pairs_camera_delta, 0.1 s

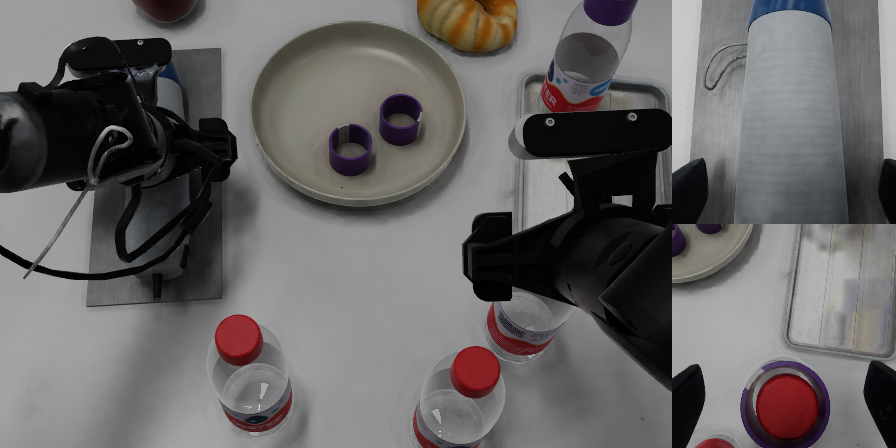R 154 11 568, 2 -11 99, 100 -4 -2, 84. L -165 -61 764, -6 0 100, 100 -7 6, 87. Camera 688, 0 -45 -89

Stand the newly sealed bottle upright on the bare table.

R: position x=+1 y=+9 z=+12 rotation rx=+0.4 ry=+0.9 rz=+3.0 grip=+1 | L: position x=+0 y=+0 z=+0 grip=+1
